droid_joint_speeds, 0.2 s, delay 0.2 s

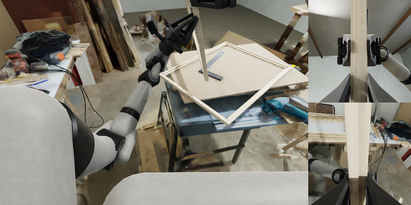R joints -42 38 -4 -111 34 38 -77, 547 -50 390, 5 94 -35, 99 0 14, 22. L joints -17 -1 -19 -85 56 -16 -76, 554 -57 342, -11 -61 78, -99 0 -14, 22. Torso joints 692. Base. Camera 62 61 498, 69 0 -73, 0 -100 -1

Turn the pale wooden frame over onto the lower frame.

[0.00, 0.00, 0.00, 0.00, 0.00, 0.00, 0.00, 1.00, 0.00, 0.00, 0.00, 0.00, 0.00, 0.00, 0.00, 1.00, 0.000, 0.039, -0.027, 0.01]
